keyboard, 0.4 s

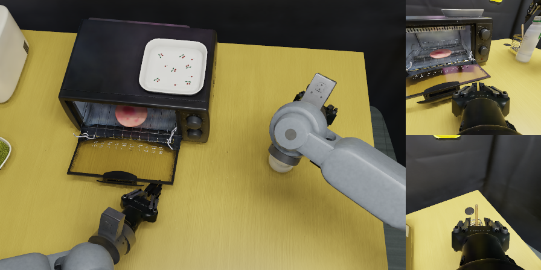R 275 825 502, 40 69 60, 83 0 -56, 40. L -105 960 352, 38 50 78, 90 0 -44, 7. Camera 995, 0 89 45, 100 0 0

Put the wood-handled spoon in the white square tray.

R> d11 r7 w17 L> r15
